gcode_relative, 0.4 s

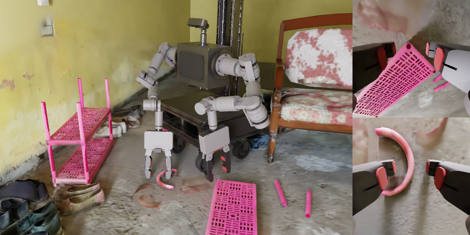R 378 60 24, 16 20 -97, 78 -63 0, 106. L 158 371 116, -15 4 -99, -99 6 15, 106. Camera 1239 1547 1042, -52 -78 -34, -83 56 0

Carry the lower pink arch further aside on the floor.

T1 G91 G1 X0.3 Y0.4 Z-2.9
T2 G91 G1 X0.0 Y0.0 Z0.0 A0.0 B0.0 C0.0 S105.9
